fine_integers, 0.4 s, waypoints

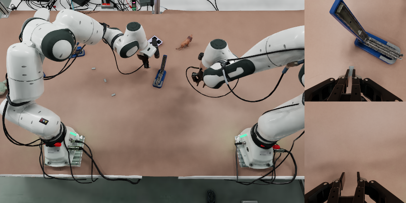R 302 -251 93, 0 0 -100, -29 -96 0, 32. L 460 69 52, 1 -15 -99, -99 -16 2, 10. Camera -286 19 1137, 42 1 -91, 1 -100 -1
30168,-25078,9296,-31055,4543,33,3223,46017,6864,5164,23095,-19580,1606,1047

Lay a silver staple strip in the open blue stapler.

30172,-25075,9297,-31045,4539,15,3233,41159,4364,6870,28133,-13410,712,2
